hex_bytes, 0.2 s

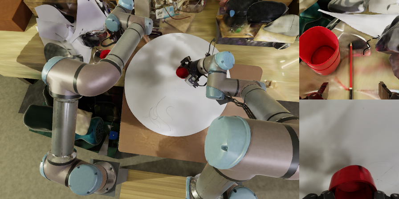R 123 887 501, -46 83 31, 37 50 -78, 54. L -291 924 738, -42 90 -11, -43 -9 90, 88. Camera 982, -6 93 36, 100 7 0

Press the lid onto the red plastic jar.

8008008008008008000008058027ED80080080000B
